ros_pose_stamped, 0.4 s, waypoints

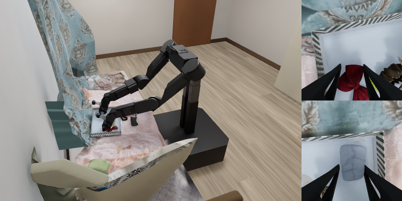R 742 -177 28, 33 -10 -94, -28 -96 0, 58. L 751 26 35, 45 -20 -87, -40 -92 0, 55. Base. Camera 848 1422 1220, -27 -78 -56, -95 32 0
right_pose: {position: {x: 0.7419, y: -0.1770, z: 0.0283}, orientation: {x: 0.974, y: -0.141, z: 0.175, w: 0.024}}
right_gripper: {position: 0.0583}
left_pose: {position: {x: 0.7513, y: 0.0264, z: 0.0350}, orientation: {x: 0.947, y: -0.198, z: 0.248, w: 0.053}}
left_gripper: {position: 0.0548}
base: {forward: 0.0000, left: 0.0000, turn_left: 0.000}

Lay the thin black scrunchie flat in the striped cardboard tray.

right_pose: {position: {x: 0.7299, y: -0.1580, z: 0.0813}, orientation: {x: 0.980, y: -0.117, z: 0.162, w: 0.013}}
right_gripper: {position: 0.0524}
left_pose: {position: {x: 0.7460, y: 0.0480, z: 0.0967}, orientation: {x: 0.947, y: -0.194, z: 0.250, w: 0.048}}
left_gripper: {position: 0.0562}
base: {forward: 0.0002, left: 0.0000, turn_left: -0.003}
